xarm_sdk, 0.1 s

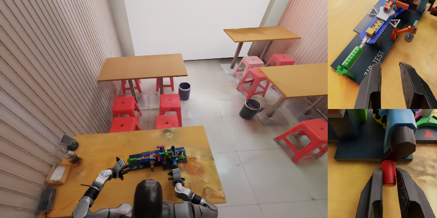R 261 -129 30, 84 8 -53, 9 -100 0, 13. L 266 163 165, 44 -65 -61, -82 -57 0, 19. Camera -74 -67 1085, 67 -2 -74, -6 -100 -3
right.set_servo_cartesian([261.3, -128.7, 30.5, -179.6, -57.9, 4.7])
right.set_gripper_position(136)
left.set_servo_cartesian([265.5, 163.3, 164.8, 179.5, -52.1, -55.1])
left.set_gripper_position(201)

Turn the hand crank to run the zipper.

right.set_servo_cartesian([262.2, -124.6, 35.3, -179.4, -58.8, 4.6])
right.set_gripper_position(0)
left.set_servo_cartesian([265.6, 163.1, 164.7, 179.6, -52.1, -55.2])
